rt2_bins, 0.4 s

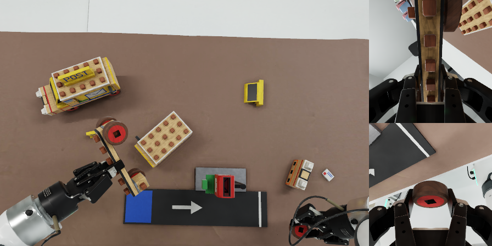R 257 -338 168, -34 40 -85, -62 -77 -12, 52. L 442 159 305, 57 -76 -31, 31 56 -77, 32. Camera 450 10 878, 15 -2 -99, 0 -100 2

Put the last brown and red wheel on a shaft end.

0 138 164 190 150 121 94 220 128 128 128 128 128 128 254
